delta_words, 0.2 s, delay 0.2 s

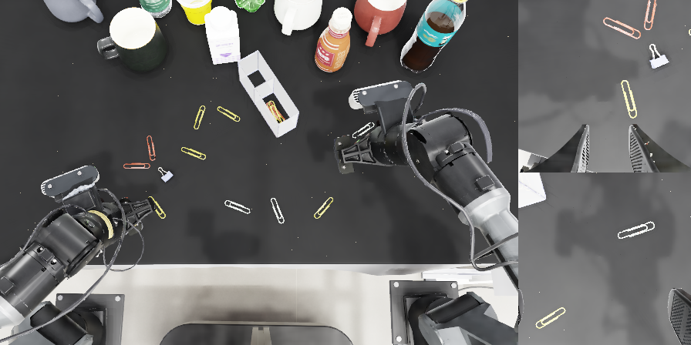R 178 762 232, -15 95 28, 96 7 26, 98. L -221 789 120, 3 95 30, 92 -15 36, 26. Camera 893, 0 97 24, 100 0 0

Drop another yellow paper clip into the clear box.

R right 59 up 9 near 36 tipaway 3 cw 7 tipright 2 open 1 L right 31 down 34 away 26 tipnear 5 ccw 12 tipleft 3 close 5
